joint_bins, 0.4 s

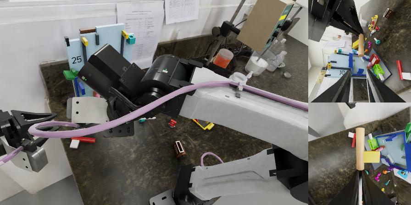R joints 45 66 62 -58 12 -38, 219 -60 223, 47 17 -86, 87 -22 43, 5. L joints -4 61 25 11 65 96, 245 60 222, 31 -93 -18, -34 7 -94, 28. Camera -34 6 597, 54 -41 -74, -41 -89 20

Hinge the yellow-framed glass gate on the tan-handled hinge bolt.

128 128 128 128 128 127 0 121 118 126 126 124 128 76
